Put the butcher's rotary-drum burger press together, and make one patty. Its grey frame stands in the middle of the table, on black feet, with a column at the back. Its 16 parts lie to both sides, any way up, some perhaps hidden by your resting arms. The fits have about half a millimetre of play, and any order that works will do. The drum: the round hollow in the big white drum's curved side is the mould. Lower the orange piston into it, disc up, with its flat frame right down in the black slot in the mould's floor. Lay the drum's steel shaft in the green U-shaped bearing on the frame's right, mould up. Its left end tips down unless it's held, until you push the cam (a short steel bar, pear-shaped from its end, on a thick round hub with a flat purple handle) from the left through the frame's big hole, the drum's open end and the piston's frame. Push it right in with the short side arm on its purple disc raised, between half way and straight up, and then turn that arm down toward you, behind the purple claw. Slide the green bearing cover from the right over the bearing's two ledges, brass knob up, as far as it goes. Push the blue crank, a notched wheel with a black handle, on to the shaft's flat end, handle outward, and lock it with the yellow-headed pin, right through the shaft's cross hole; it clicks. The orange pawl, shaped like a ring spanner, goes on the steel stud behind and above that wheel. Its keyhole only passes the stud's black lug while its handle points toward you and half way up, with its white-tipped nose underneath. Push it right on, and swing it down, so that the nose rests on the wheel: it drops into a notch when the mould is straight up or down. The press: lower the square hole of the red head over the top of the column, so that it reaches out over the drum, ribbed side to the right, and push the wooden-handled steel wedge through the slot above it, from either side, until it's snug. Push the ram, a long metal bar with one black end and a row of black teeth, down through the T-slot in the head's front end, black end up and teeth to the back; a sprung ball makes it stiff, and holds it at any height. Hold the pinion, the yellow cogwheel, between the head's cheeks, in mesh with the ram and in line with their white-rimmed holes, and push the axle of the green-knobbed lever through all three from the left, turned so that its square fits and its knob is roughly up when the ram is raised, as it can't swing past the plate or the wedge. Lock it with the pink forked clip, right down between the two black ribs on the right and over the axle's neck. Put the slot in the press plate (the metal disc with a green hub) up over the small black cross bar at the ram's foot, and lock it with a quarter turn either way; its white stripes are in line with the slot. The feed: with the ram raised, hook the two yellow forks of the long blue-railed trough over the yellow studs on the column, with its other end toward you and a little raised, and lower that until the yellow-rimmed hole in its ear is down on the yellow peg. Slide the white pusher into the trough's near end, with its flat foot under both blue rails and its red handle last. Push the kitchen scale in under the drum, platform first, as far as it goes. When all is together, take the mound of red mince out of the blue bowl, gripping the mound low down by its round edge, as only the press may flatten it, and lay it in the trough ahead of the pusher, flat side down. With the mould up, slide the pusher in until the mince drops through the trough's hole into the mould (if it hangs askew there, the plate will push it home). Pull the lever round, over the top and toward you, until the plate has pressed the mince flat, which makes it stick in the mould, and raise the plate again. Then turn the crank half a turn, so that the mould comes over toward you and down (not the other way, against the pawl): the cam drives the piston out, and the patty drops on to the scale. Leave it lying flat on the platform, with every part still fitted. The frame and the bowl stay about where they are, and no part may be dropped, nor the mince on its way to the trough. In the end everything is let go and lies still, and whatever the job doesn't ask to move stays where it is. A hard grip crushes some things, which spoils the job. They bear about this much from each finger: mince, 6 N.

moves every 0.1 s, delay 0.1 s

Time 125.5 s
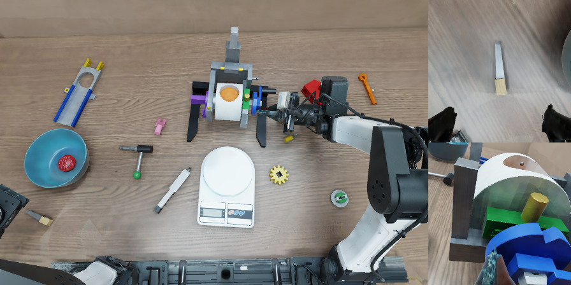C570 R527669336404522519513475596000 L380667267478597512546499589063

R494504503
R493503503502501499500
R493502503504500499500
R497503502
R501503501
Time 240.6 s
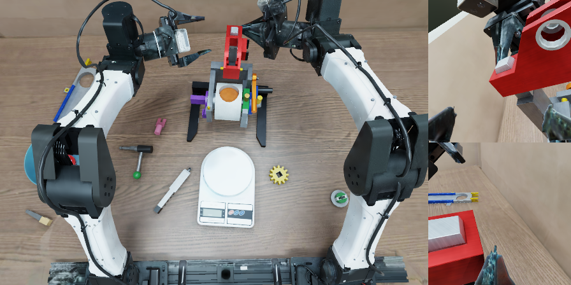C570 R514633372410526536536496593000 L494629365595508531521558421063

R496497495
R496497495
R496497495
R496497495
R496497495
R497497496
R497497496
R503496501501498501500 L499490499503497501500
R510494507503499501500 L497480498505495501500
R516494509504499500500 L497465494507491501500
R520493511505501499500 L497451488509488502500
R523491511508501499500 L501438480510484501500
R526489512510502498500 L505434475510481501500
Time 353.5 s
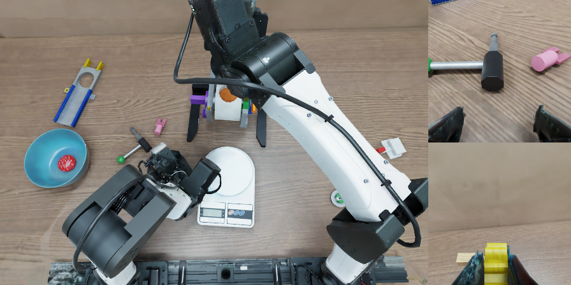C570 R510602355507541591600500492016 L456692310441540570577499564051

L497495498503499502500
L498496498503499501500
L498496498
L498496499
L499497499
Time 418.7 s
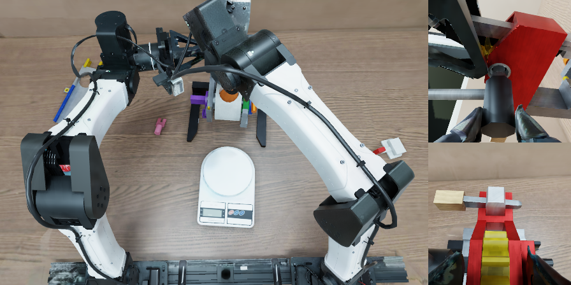C570 R509624352507566575600497494041 L493628353598506518498598482022

R500494501
R501494501
R501495501
R501497500
R501498500
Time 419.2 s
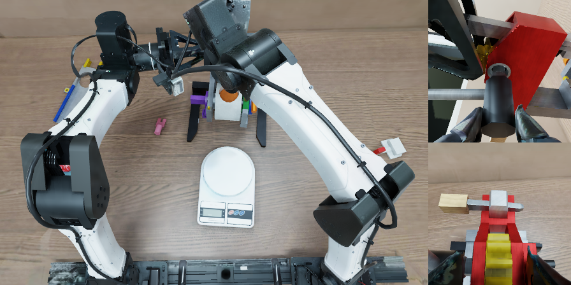C570 R509622352506565576600498494041 L493628353598506518498598482022

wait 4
L502502499495499499490
L504504499490500499490
L503503498495500498490
L503502498502500498490
L503501499508501499490
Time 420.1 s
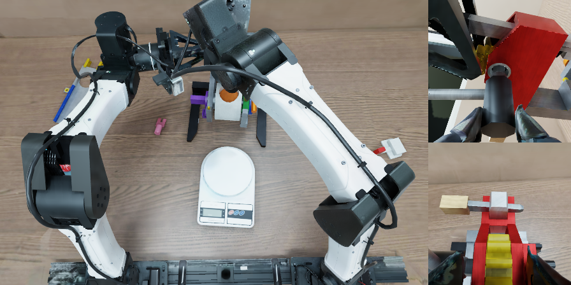C570 R508622352506565576600498494041 L493628353598504519499599483022

L504498499511502499490
L505499500504502501490
L505499500495501502490
L505500500488500502490
L506502500486499502490
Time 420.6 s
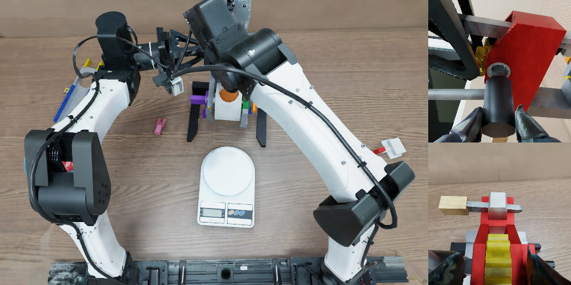C570 R509622352506565576600498494041 L493628354599505516498598482022

L506503499492498501490
L507503499500497499490
L507502498507496498490
L508500498508496498490
L509500498503497499490
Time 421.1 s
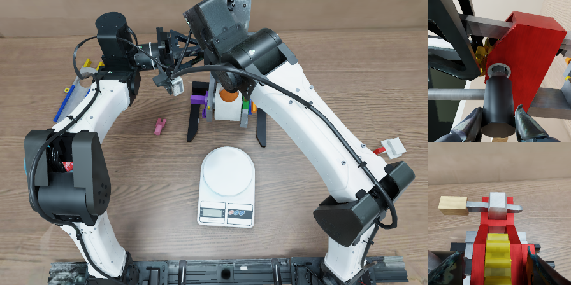C570 R509622352506565576600498494041 L493628353598503518500599488022

L510499498
L510499498495499502490
L511500499491500503490
L511499499494501502490
L511501499499501502490
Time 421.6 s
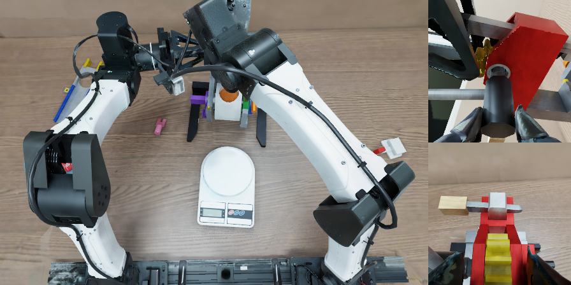C570 R509622352506565576600498494041 L494628353598505517498598479022

L512501500501500500490
L512501500503500499490
L512502500502499498490
L512502499499498498490
L512502499496498499490
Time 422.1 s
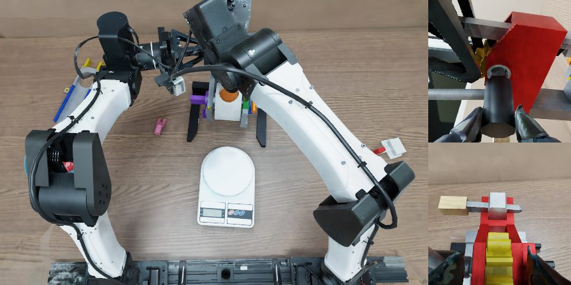C570 R509622352506565576600498494041 L494628354598503517499599486022

L512501498494499500490
L512500499496499501490
L510500499497499501490
L509500499
L509500499
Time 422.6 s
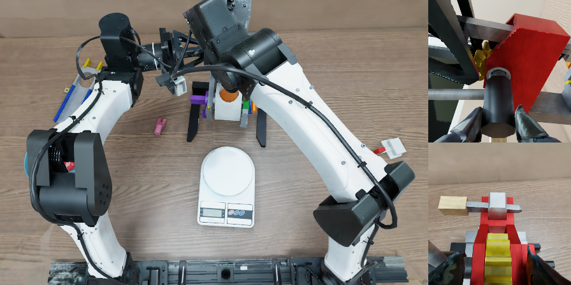C570 R509622352506565576600498494041 L495628353598504517499598483022

L509500499
L508500499
L508500500
L508500500
L507500500
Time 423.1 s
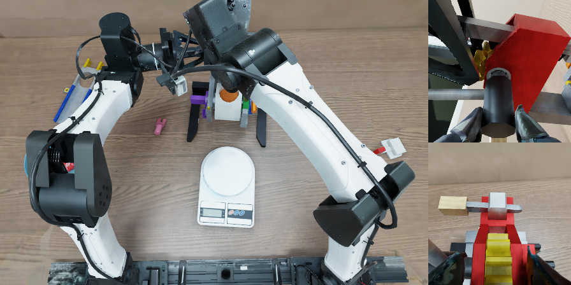C570 R509622352506565576600498494041 L495628353598504517499598482022

L507500500
L507500500
L507500500
L507500500
L507500500
L507500500
L507500500
L503501500495498500490
L499503500490497501490
L500503500493497500490
L500502500500498498490
L501501500508500498490
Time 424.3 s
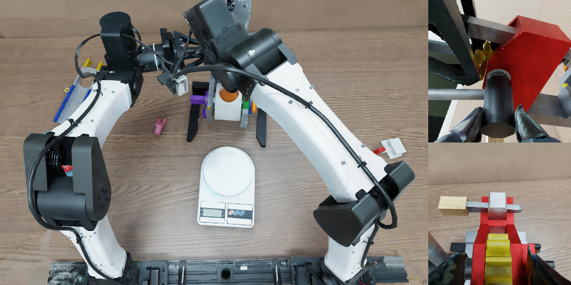C570 R509622352506565576600498494041 L496628353598505519499598480022

L497500501511501498490
L496499502509503500490
R498500500 L497498502506503501490
R497500500 L497498503498503502490
R497500500 L498499504492503503490
